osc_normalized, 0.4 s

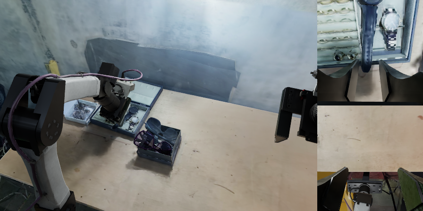R 278 -272 317, 48 2 -88, 2 -100 -2, 87. L 381 258 53, 41 -8 -91, -13 -99 2, 35. Camera -85 -79 717, 65 24 -72, 34 -94 0

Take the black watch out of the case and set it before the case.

[0.000, 0.000, 0.000, 0.000, 0.000, 0.000, -1.00, -0.001, 0.002, -0.021, 0.000, 0.000, 0.000, 0.21]
